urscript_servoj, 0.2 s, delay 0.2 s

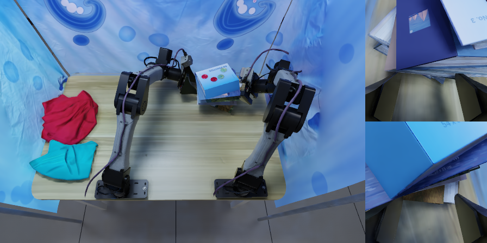R joints -22 115 80 -44 -58 -98, 424 -268 86, 41 75 -53, 91 -29 30, 78. L joints -17 145 109 -15 74 36, 469 -72 59, -11 -97 -21, -97 5 24, 82. Camera -165 0 880, 47 -1 -88, -1 -100 0
servoj([-0.3872, 2.0095, 1.3939, -0.7704, -1.0048, -1.7104]) # right
rq_move(27) # right
servoj([-0.2905, 2.5248, 1.8986, -0.2688, 1.2948, 0.6265]) # left
rq_move(16) # left

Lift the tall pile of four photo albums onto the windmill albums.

servoj([-0.3784, 1.9793, 1.3514, -0.8246, -0.9893, -1.6455]) # right
servoj([-0.2953, 2.5197, 1.9199, -0.2049, 1.2013, 0.6545]) # left
rq_move(15) # left
